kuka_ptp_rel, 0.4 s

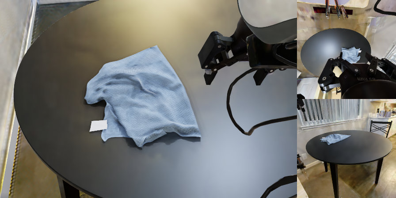R joints 9 -46 8 -160 16 128 9, 344 136 357, 20 16 -97, -2 99 16, 88. Camera -151 362 806, 72 -11 -68, -16 -99 0

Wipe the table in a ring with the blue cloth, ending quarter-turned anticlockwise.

PTP_REL {A1 -3.21, A2 23.93, A3 5.54, A4 14.71, A5 -7.86, A6 6.72, A7 3.97}
GRIP(88.4)
